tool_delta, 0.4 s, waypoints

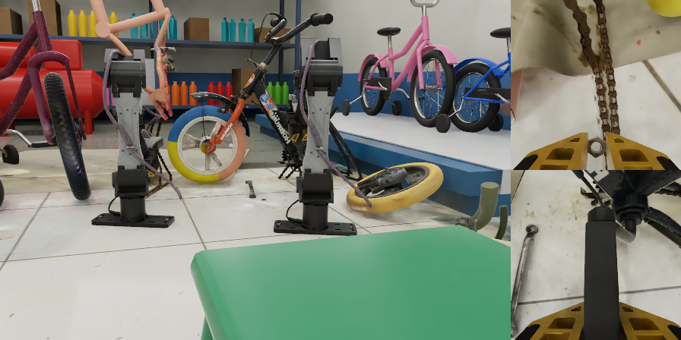R 140 182 1414, -11 80 60, 98 0 18, 15. L -340 298 1391, 15 80 57, 96 2 -28, 11. Camera 361, 0 20 98, 100 -1 0

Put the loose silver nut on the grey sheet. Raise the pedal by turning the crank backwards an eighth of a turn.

R505498495500503500485 L554403522507495489489
